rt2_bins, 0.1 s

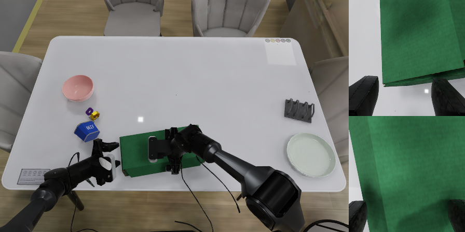R 297 6 80, 12 27 -95, 99 3 13, 78. L 294 189 104, 59 -52 -62, -72 1 -70, 49. Camera -3 -5 896, 49 -1 -87, -1 -100 1

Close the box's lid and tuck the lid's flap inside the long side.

0 128 128 128 128 127 128 16 128 128 127 128 128 128 102
